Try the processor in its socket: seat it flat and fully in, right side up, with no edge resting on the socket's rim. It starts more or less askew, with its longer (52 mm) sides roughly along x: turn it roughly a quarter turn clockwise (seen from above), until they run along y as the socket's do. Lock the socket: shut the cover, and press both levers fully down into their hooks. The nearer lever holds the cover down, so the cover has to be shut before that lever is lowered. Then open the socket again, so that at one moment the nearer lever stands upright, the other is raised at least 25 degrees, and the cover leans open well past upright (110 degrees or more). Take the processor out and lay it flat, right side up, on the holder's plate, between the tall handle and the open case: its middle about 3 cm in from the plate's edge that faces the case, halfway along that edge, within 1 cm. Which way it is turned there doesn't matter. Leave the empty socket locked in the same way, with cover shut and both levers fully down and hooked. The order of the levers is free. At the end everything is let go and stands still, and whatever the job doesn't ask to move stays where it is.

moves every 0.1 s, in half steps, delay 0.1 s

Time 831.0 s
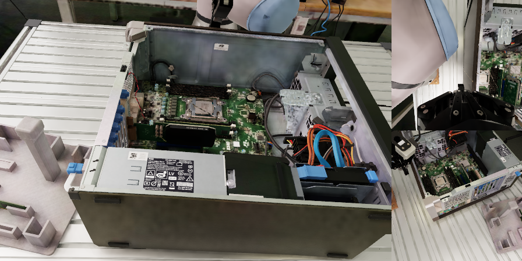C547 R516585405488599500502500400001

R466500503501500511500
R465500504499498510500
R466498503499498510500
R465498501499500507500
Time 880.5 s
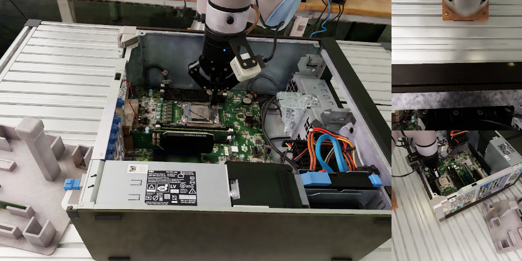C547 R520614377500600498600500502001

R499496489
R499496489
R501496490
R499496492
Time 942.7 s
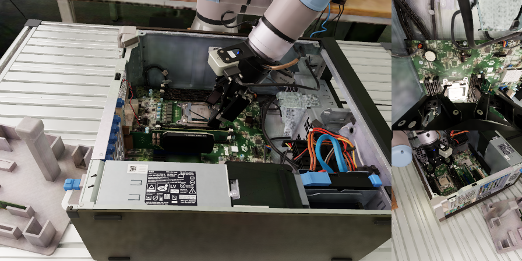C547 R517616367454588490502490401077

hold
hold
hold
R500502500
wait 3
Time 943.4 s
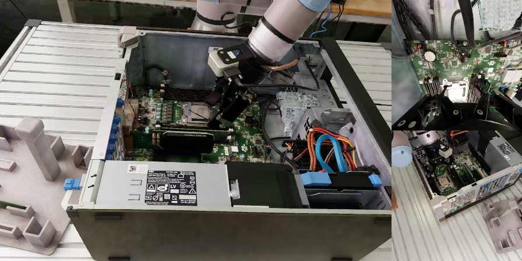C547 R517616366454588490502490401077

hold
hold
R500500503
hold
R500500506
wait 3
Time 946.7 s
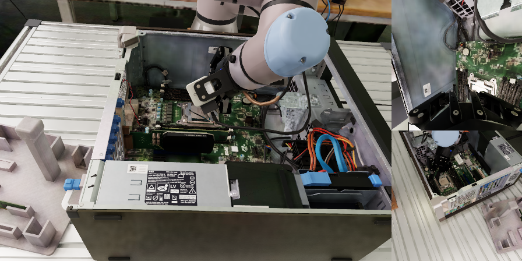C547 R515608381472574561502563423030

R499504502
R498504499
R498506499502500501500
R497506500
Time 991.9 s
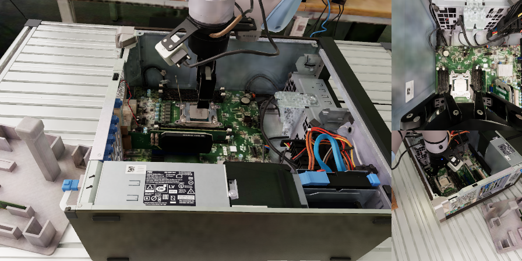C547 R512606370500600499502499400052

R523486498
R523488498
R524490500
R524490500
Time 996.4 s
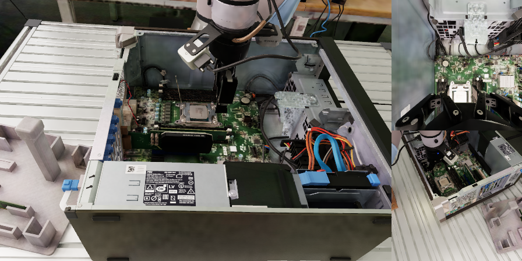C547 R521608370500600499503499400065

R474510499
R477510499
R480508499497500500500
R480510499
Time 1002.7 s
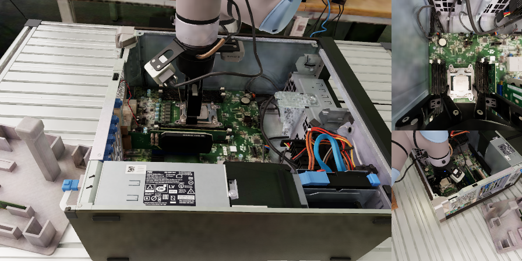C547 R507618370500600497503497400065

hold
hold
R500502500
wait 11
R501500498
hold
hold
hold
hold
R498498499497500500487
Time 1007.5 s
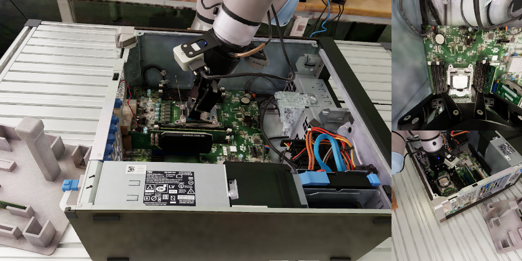C547 R508613370466594495504496400060

R507480501499502528490
R510480501500502518490
R513482500502500507490
R513484500
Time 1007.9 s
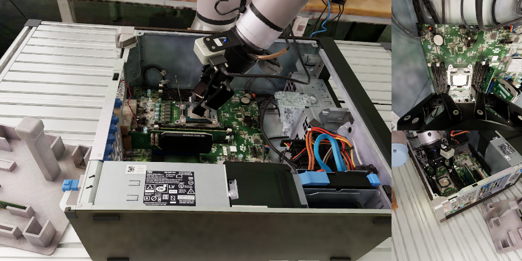C547 R509610370451587495504497400060

R511488502
R510490501
R504494501
hold
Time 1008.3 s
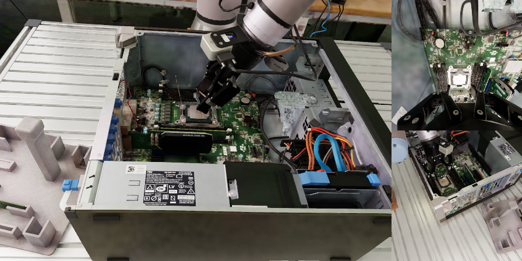C547 R511608370450586495504497400060

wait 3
R504496501
R510492501
R517488502
R521488503
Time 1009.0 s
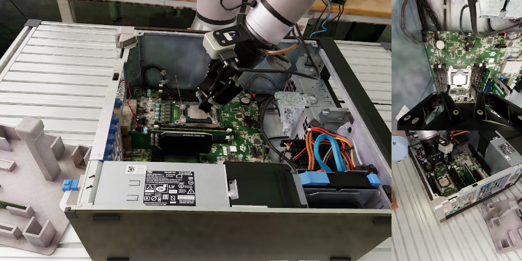C547 R512607370450586495504497400060

R526490501
R526492501
R517496502
R520498501
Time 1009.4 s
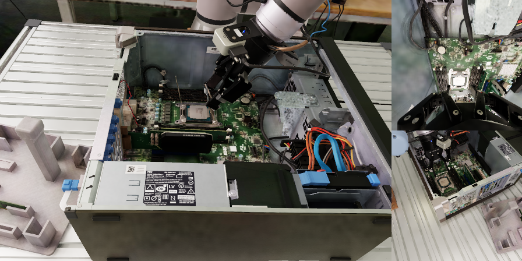C547 R516604370450586496504497400060

R520500501500500497490
R523500501
R520502501501500493490
R520504501501500490490
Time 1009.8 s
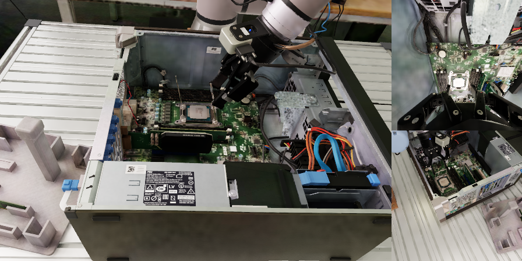C547 R519604370450587495504497400060

R520506501501500490490
R517506502501500493490
R500500500500500500490
R500500500
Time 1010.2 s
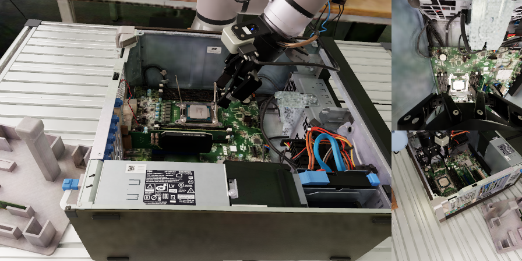C547 R521604370453588496504497400060

R506498502
R496498502
R492498501
R490498499
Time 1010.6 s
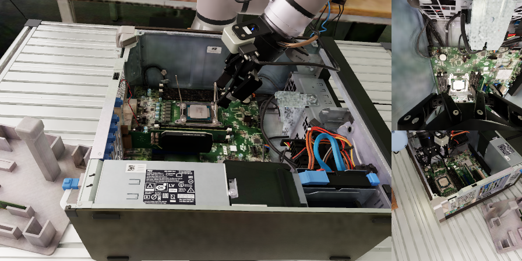C547 R521604370453588495503497400060

R497498500
R497498500
R497498500
R500498500
R503496500500500503490
R507496501500500506490
R510496501501500508490
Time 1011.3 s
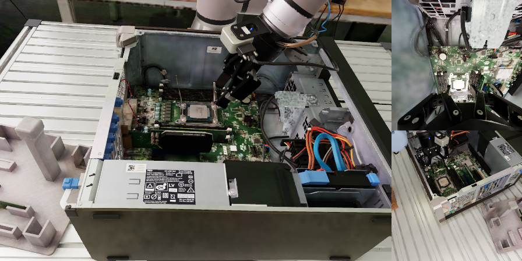C547 R521604370453588495503497400060

R506498500499500507490
R500500500500500500490
R500500500
R491500498
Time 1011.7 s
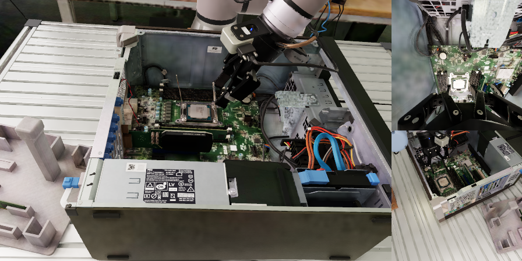C547 R520604371452588496504497400059

R481500497
R474498496
R464498496
R467502495
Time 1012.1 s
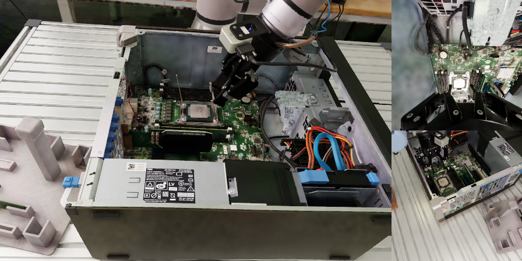C547 R518604371452588496504497400051

R492502501
hold
hold
hold
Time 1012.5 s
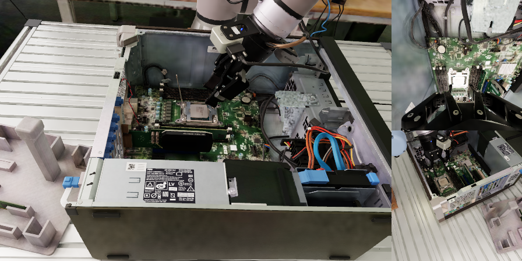C547 R515604370452587496503497400050

R492500493499500489465
R483500486497498479465
R476500479496498470465
R483500486497498482479
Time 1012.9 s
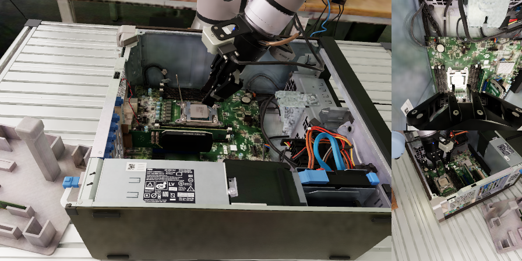C547 R514604369459591495504496400028

R485500487497500482494
R483498483496500480500
R476498479495500472500
R477498478495498472500
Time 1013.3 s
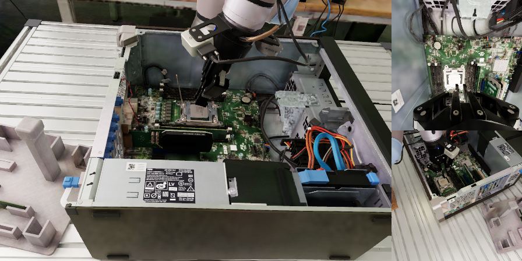C547 R511605366472596493503493400015

R476498479496498470500
R476500476495498472500
R474502481495498475500
R479506485495498478500
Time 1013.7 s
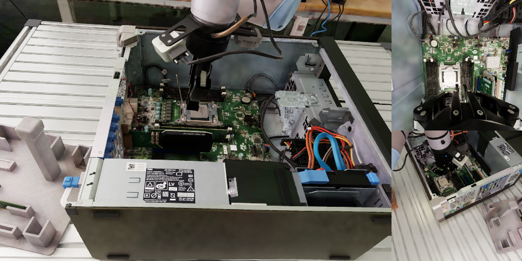C547 R506605362489599490503490401015

R479506487497500479500
R487504491499500486500
R487508494500500494500
R490510497
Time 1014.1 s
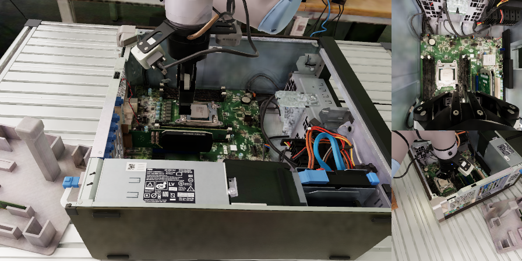C547 R503606360501599488502488401015

R487514497
R490512499
R492512501
R492510501
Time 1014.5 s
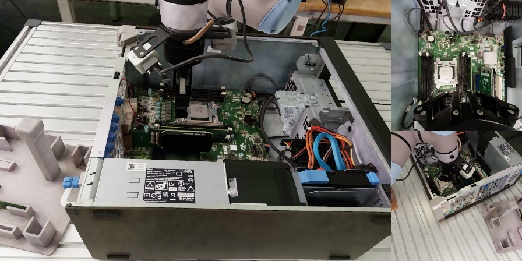C547 R501608360501599488502488401015

R494508500
R497506500
R498508499
R497510500
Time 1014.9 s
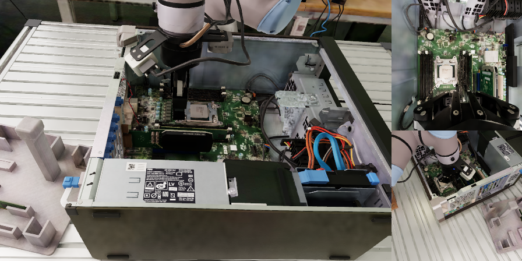C547 R500610360501599488502488401015

R497510500
R499508502
R500506500
R500506500
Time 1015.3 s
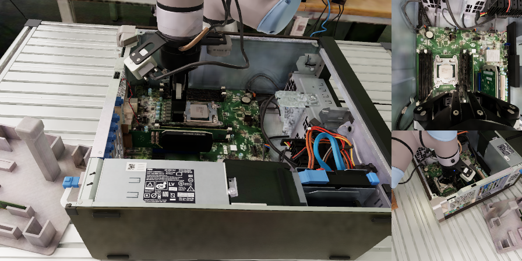C547 R500611360501599488502488401015

R498504499
R500506500
R500504500
R500506500
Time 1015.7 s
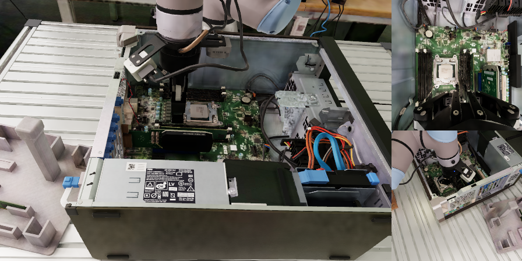C547 R500612360501599488502488401015

R500506500
R500506500
R500506500
R500506500
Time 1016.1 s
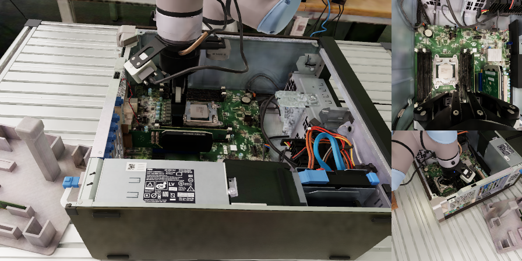C547 R500613360501599488502488401015

R500506500
R500504500
hold
hold
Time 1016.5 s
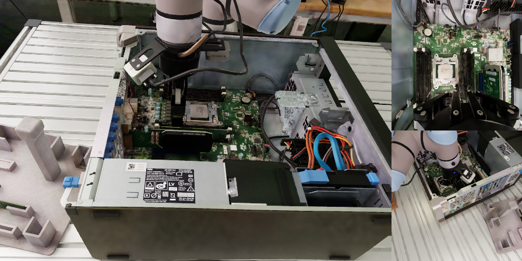C547 R500614360501599488502488401015

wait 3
R502504501
R502506501
R500506500
R500504500
R500504500
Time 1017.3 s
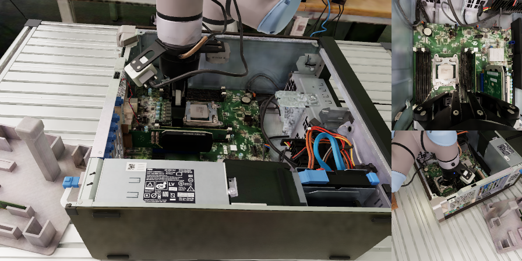C547 R500615360501599488502488401015

R500504500
R500506500
R501504498
R500502497
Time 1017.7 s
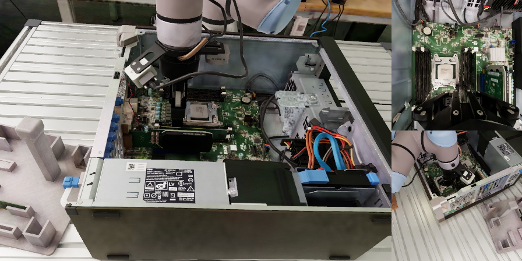C547 R500616360501599488502488401015

R500500494
R500498494
R501494498
R500496497
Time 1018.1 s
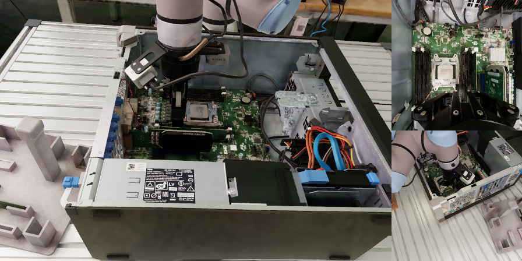C547 R500616360501599488502488401015

R500494500
hold
hold
R500498497
R500498497
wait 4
R500496500
R500492503
R500488506
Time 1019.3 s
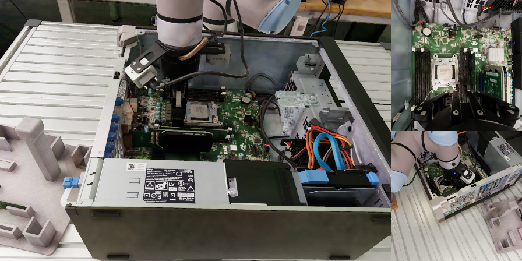C547 R500615359501599488502488401015

R499488507
R499490504499502510500
R499494502497502519500
R502496501498504527500
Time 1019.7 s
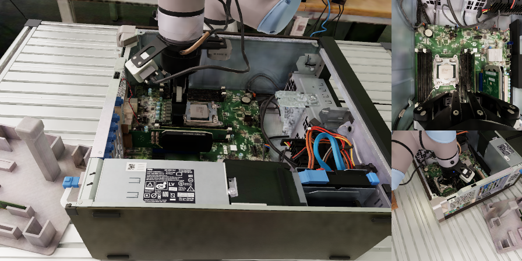C547 R500613360498599488502488401015

R500496503498504527500
R500500503493504520500
R499504504488502511500
R499508504485500505500
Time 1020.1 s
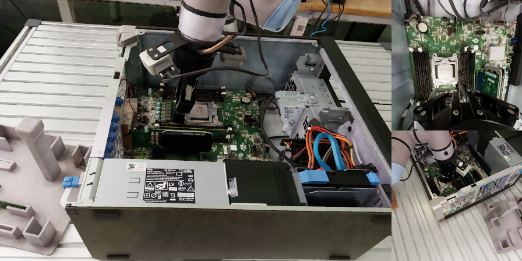C547 R500612360483597485502485401015

R500504503486500504500
R500504503492500503500
hold
hold
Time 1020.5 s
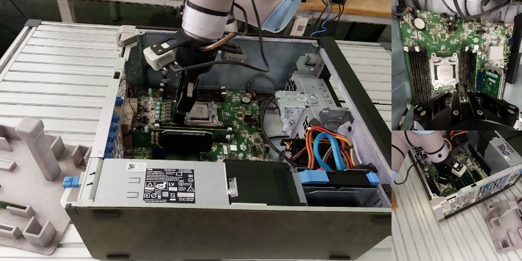C547 R500613360480595477502477403015

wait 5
R500502500
R500504500
R500506500
hold
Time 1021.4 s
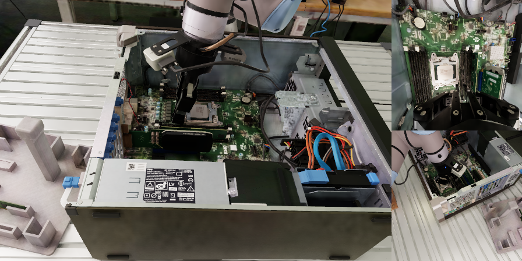C547 R500614360480595478502478403015

R498504499
R498504499
R498506499
hold
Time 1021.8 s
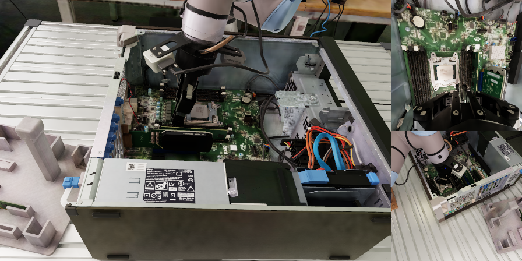C547 R500615360480595478502478403015

hold
R500502500
hold
R500504500
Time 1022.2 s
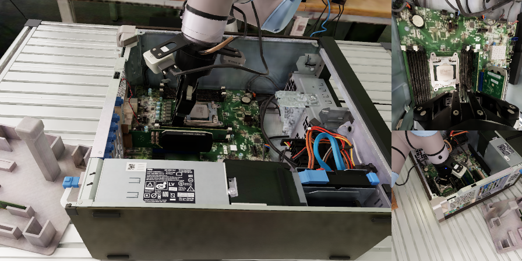C547 R500615360480595478502478403015

hold
hold
hold
hold
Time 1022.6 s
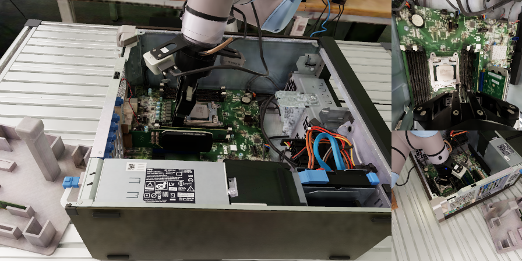C547 R500615360480595478502478403015

R501500498
R500500497
R501500496
R500498494
R498498496
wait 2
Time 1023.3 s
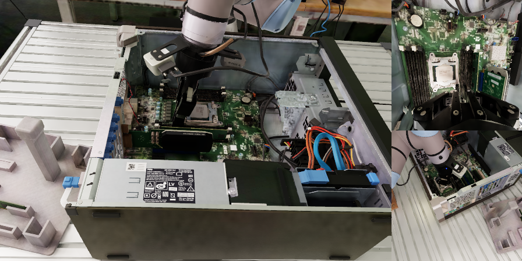C547 R500615360480595478502478403015

hold
hold
R500500497
R501500496
R501500496
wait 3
R500498497
hold
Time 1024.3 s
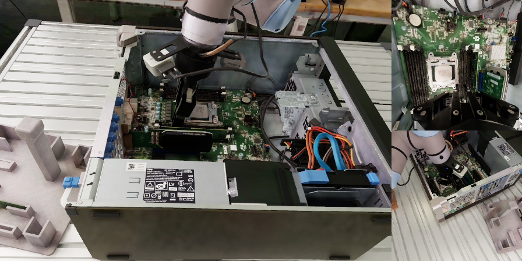C547 R500615359480595478502478403015

hold
hold
hold
hold
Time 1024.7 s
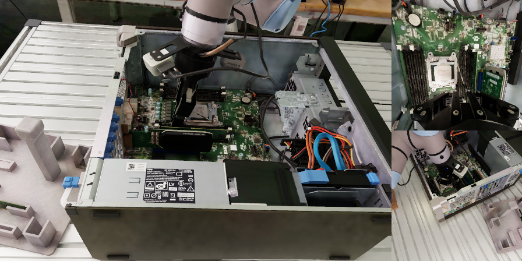C547 R499615359480595477502478403015

hold
R501500498
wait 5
R498488499
R498476499
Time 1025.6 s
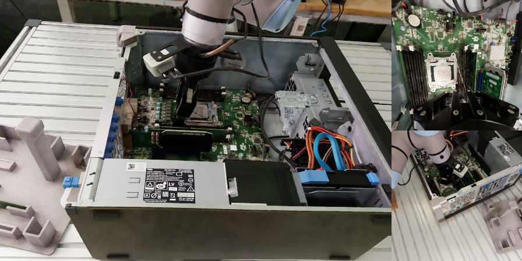C547 R500615359480595478502478403015

R498466499
R500470500
R500470500
R500470500
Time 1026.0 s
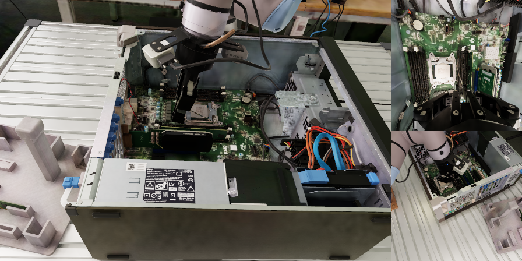C547 R500610359480595478502478403015

R498466499
R498470499
R503472505504502495500
R508476515508504491500
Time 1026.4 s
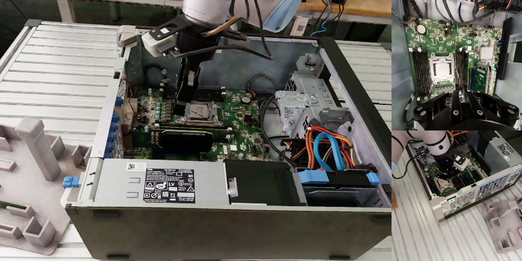C547 R500605359481596478502478402015

R508480515508506491500
R508490515508506491500
R510500516511506491500
R513502519512506489500
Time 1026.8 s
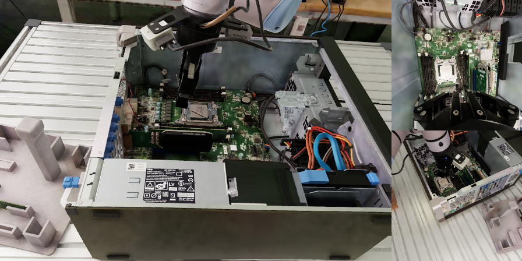C547 R501602361486598484498483401015

R511502518512506489500
R510502516509506489500
R503500508505504494500
R502502510504502495540
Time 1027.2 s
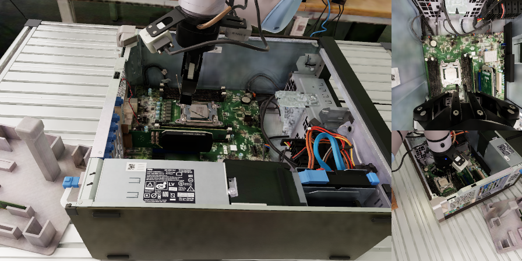C547 R504603365492599492493491401015

R499502510503502497540
R501504514504502495540
R501502511504504495537
R502504513504502495526
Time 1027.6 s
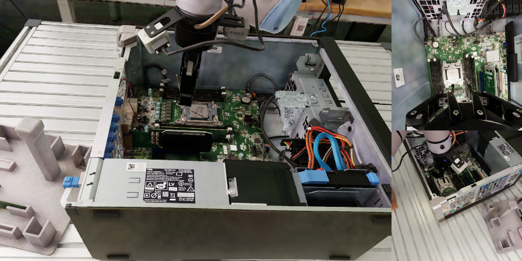C547 R504603366494600493492493401044

R501502508504502495514
R500502506
R502502507503502497500
R499502507
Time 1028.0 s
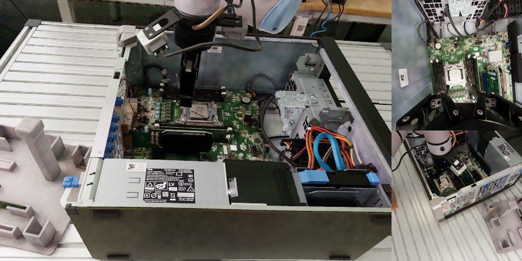C547 R504603368496600496491496401064

R501502508503502497500
R499502507
R500502506503502497500
R499502504
